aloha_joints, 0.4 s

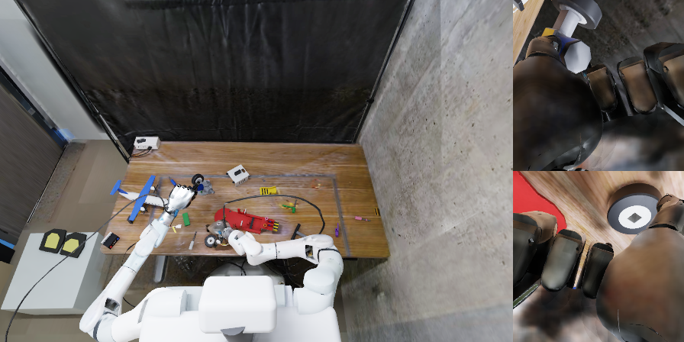R joints -9 -30 -95 -122 -27 -53 11, 370 161 38, -8 24 -97, -93 -36 -1, 75, tips -37 -119 241, -35 -208 242, -7 -144 142, 13 -146 138, 32 -150 128. L joints 78 58 0 -115 61 -3 28, 540 225 251, 77 -27 -58, 54 -22 81, 30, tips -33 149 232, -35 190 233, -12 152 144, 5 158 133, 24 162 123. Camera -106 -29 1373, 55 -2 -83, -2 -100 2
[1.366, 1.010, 0.006, -2.014, 1.067, -0.049, 0.491, 0.31, -0.033, 0.149, 0.232, -0.035, 0.190, 0.233, -0.012, 0.152, 0.144, 0.005, 0.158, 0.133, 0.024, 0.162, 0.123, -0.149, -0.525, -1.650, -2.126, -0.470, -0.917, 0.200, 0.79, -0.037, -0.119, 0.241, -0.035, -0.208, 0.242, -0.007, -0.144, 0.142, 0.013, -0.146, 0.138, 0.032, -0.150, 0.128]

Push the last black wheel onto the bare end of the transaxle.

[1.366, 1.011, 0.006, -2.014, 1.067, -0.049, 0.491, 0.00, -0.033, 0.149, 0.232, -0.035, 0.190, 0.233, -0.012, 0.152, 0.144, 0.005, 0.158, 0.133, 0.024, 0.162, 0.123, -0.170, -0.513, -1.653, -2.085, -0.467, -0.896, 0.176, 0.82, -0.037, -0.120, 0.241, -0.035, -0.208, 0.242, -0.007, -0.144, 0.142, 0.013, -0.146, 0.138, 0.032, -0.150, 0.128]
